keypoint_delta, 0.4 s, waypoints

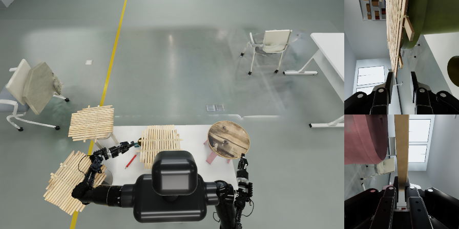R 509 1149 373, 23 0 97, 1 -100 0, 11. L -269 1163 461, 83 21 52, -18 98 -12, 28. Camera 1431, 1 85 52, 100 -2 0

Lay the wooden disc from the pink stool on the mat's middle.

R460495510478485505478507504 L487492506480548485505538488
